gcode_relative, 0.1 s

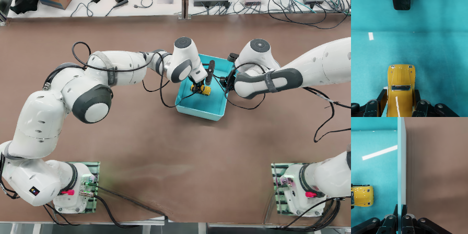R 429 -215 81, 1 13 -99, -25 -96 -13, 5. L 466 -85 32, -8 -30 -95, -97 25 1, 43. Camera -65 20 1048, 34 3 -94, 1 -100 -3

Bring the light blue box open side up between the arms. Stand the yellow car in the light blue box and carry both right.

T1 G91 G1 X0.0 Y0.0 Z0.0 A0.0 B0.0 C0.0 S0.0
T2 G91 G1 X0.3 Y0.3 Z-0.1 A0.0 B0.0 C0.0 S8.6
